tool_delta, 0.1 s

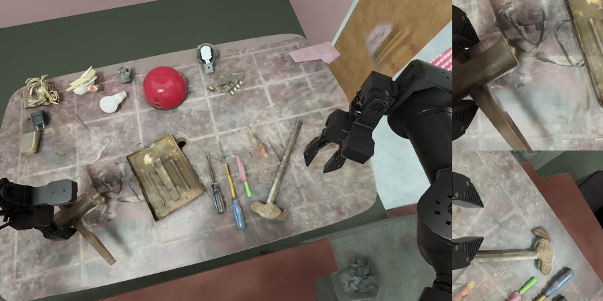R 254 655 197, -13 95 -30, -92 0 39, 42. L -422 690 63, 0 100 0, 19 0 -98, 74. Camera 774, 0 94 34, 100 0 0

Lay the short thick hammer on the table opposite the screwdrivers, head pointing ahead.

R500500500500500500501 L478483500500500516460
